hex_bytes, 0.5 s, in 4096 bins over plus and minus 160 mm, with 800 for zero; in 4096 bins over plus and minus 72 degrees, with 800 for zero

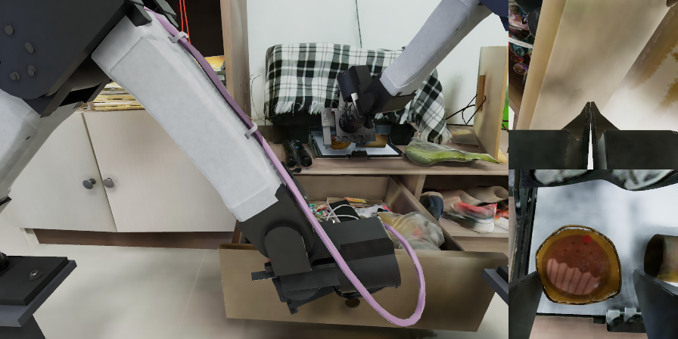R 248 256 740, 4 51 86, 100 -3 -3, 86. L 52 363 339, 25 70 67, 33 59 -74, 0. Camera 289, -2 41 91, 100 4 0

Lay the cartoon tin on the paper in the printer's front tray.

9DF7CC58E7FE85481F00A8056B59227F37F081AFFF
